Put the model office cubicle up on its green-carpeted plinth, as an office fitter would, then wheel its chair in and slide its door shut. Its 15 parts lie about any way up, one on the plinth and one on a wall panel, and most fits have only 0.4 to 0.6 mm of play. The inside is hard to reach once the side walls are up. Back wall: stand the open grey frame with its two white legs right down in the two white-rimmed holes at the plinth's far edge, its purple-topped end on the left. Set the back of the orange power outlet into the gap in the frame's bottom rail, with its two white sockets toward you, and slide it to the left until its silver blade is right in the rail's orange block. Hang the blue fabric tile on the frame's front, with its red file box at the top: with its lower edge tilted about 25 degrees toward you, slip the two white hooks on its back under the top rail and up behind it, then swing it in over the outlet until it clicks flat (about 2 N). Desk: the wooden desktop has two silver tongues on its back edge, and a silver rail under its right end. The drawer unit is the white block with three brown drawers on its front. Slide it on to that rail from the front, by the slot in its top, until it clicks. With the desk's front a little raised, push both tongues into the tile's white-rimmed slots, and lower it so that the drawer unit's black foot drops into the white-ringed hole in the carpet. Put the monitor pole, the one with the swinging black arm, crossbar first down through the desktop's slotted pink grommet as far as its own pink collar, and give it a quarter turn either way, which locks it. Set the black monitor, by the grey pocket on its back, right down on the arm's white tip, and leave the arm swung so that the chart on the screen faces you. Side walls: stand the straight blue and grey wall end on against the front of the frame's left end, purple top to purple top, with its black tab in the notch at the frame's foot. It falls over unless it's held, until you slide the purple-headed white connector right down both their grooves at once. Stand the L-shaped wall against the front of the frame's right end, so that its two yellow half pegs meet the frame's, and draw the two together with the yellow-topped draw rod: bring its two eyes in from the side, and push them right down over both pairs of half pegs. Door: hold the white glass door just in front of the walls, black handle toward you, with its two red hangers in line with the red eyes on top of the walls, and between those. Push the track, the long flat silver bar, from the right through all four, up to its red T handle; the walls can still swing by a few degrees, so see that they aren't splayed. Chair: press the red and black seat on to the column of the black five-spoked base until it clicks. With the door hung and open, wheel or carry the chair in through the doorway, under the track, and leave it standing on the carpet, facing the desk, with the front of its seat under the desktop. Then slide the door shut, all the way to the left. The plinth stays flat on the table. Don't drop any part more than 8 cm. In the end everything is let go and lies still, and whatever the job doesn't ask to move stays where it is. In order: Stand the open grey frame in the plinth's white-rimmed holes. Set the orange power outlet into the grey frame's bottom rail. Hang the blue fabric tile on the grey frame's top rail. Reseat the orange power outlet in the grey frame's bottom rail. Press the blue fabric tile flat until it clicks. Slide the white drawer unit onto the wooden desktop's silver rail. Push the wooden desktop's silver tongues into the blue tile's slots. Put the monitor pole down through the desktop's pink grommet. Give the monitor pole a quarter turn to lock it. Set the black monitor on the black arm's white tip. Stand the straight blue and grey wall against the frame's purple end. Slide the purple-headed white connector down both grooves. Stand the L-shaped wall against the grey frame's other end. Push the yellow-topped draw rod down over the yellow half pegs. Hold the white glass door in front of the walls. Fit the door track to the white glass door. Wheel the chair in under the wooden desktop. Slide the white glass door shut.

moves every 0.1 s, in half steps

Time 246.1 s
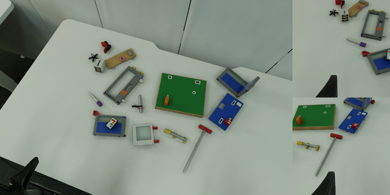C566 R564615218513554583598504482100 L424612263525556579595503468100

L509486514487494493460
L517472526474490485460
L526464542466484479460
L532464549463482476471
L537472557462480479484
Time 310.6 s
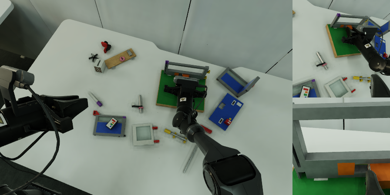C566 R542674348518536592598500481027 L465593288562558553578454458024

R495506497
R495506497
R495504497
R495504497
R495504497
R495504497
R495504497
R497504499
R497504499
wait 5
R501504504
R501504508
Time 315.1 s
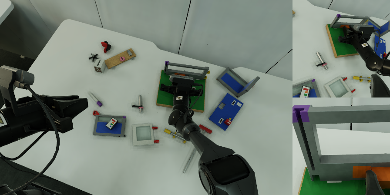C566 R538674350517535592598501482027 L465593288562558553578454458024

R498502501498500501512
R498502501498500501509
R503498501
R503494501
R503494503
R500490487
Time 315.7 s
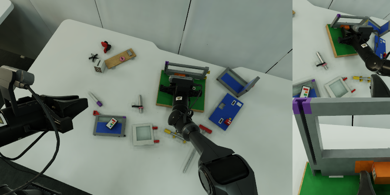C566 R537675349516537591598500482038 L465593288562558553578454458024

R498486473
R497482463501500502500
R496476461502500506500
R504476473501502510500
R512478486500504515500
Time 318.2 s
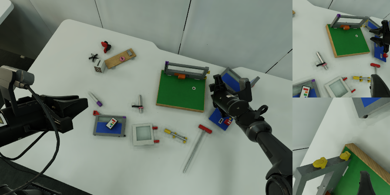C566 R566670332494574567524566429038 L465593288562558553578454458024

R535500459480526538500
R535500458480526538500
R534498456480526538500
R534498454478526536500
R531496452479528538500
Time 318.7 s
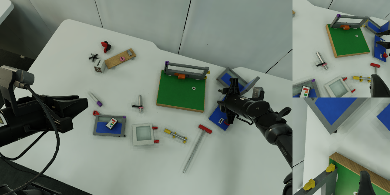C566 R573669325486580558494558419038 L465593288562558553578454458024

R530494450479528538500
R529492451478528536500
R528490449478528536500
R525490446478530536500
R522488445477530534500
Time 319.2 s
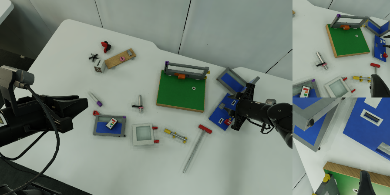C566 R578666316477583550465541416038 L465593288562558553578454458024

R522488443475528535500
R520488443474528536500
R516496438471528534500
R513504441472526532500
R509504455480518523500
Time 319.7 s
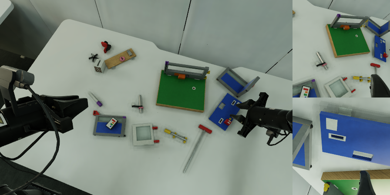C566 R582665307468585542443518420038 L465593288562558553578454458024

R502512461482512516500
R499516465485508513500
R498520467485508513500
R499520469487508511500
R499520471487508511500
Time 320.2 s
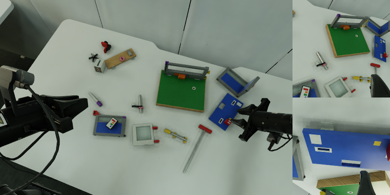C566 R582666303464585538439509421038 L465593288562558553578454458024

R497522471487506511500
R497522471487506511500
R497524471487506511500
R498520475488504508500
R498516480492504507500
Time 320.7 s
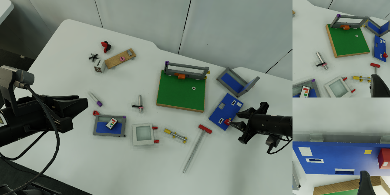C566 R582669301462586535437503423038 L465593288562558553578454458024

R499510484493502504500
R500510485493502504500
R500508485495502504500
R500508487495502504500
R500508487495502504500
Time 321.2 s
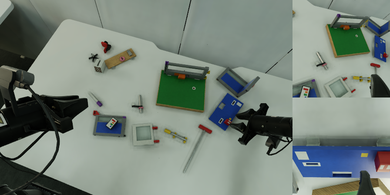C566 R582669300461586534436501423038 L465593288562558553578454458024

R499504492
R500504494
R499502498
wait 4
R494508502
R488516502501500502500
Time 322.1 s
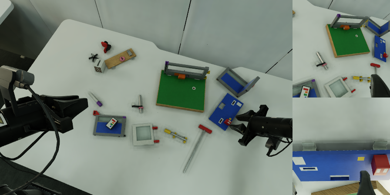C566 R581670299460586532436499423038 L465593288562558553578454458024

R490516501
R492516507
R492512513
R492512515
R490512516
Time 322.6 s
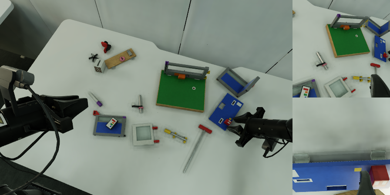C566 R580674298459586531435497424038 L465593288562558553578454458024

R488512516
R489512518
R490508516
R494502514
R496498514
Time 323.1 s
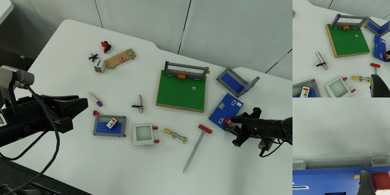C566 R579676299459586531435497424038 L465593288562558553578454458024

R496496514
R495496512
R495496512
R497496511
R500498506
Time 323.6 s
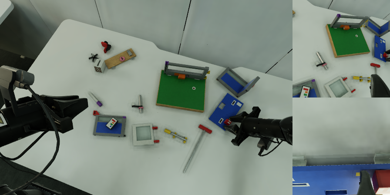C566 R578676300459586532435498424038 L465593288562558553578454458024

R501498504
R501498504
hold
hold
R500500500500500500462
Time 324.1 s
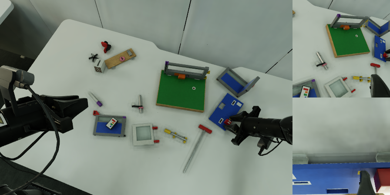C566 R579676300460585533435499424030 L465593288562558553578454458024

R500500500498500501462
R500500500500500500477
R500500500498500501485
R499500498498498501485
R499500498498500501485
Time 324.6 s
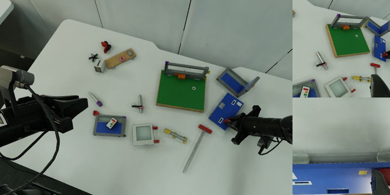C566 R579676301460585533435499424015 L465593288562558553578454458024

R499500496
hold
hold
hold
R499484496
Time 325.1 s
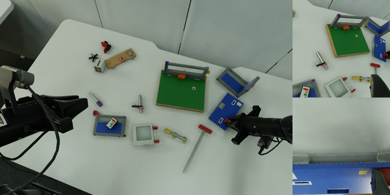C566 R579676301460586532435499424015 L465593288562558553578454458024

R499468496502498499490
R499460496503494497490
R501456496506490494490
R499458492507484489490
R501460489508478485490
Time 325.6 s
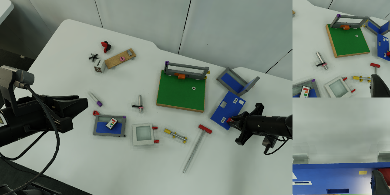C566 R579670300461586532440502420015 L465593288562558553578454458024

R499462484509468481490
R498460480510462478490
R493466485511458475490
R491472492511456474490
R487482504511456474490
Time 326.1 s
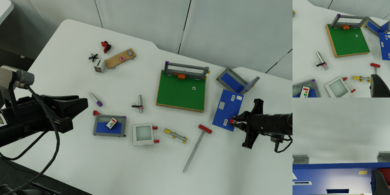C566 R578664297466590527464514408015 L465593288562558553578454458024

R485486513511456474490
R484486524512456473490
R484486528514456472490
R482488531514456472490
R481490531514456472490
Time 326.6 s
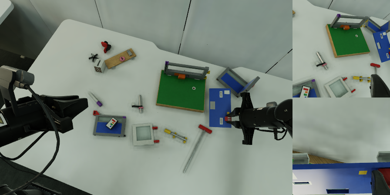C566 R573662300474594523497523403015 L465593288562558553578454458024

R481490533512456473490
R482490535514456472490
R480488536514458472490
R480488536514458472490
R479486540516458472490
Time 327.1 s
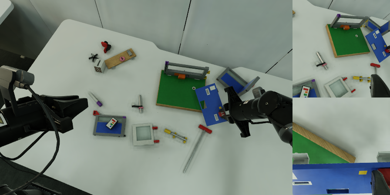C566 R568661304483596522531527409015 L465593288562558553578454458024

R478484543516456472490
R476482543518456471490
R474480544518458471490
R474478544518458471490
R472476544518458471490
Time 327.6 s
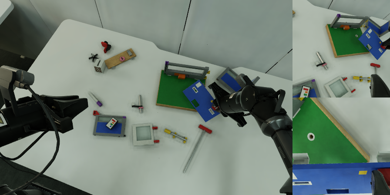C566 R562659310493596526561525424015 L465593288562558553578454458024

R470474545518456471490
R466472546519456473490
R465470549519458473490
R463470549521458472490
R464476560520458471490
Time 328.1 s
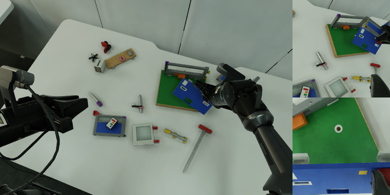C566 R555656317502594534584517448015 L465593288562558553578454458024

R467482569520458471490
R470492579518458471490
R474498577516462472490
R481498560514472479490
R486500548512478484490
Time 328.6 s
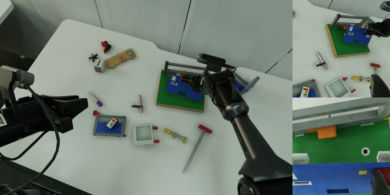C566 R550658330508590542596505471015 L465593288562558553578454458024

R491502543510482486490
R492500542509484489490
R493500536508488491490
R496500528506492494490
R498500526505494496490
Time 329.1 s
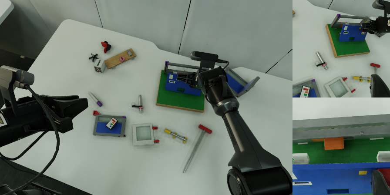C566 R549660336510589545598500478015 L465593288562558553578454458024

R499500523505494496490
R501498523505494496490
R500500521506496498490
R500496521506496498490
R500494515
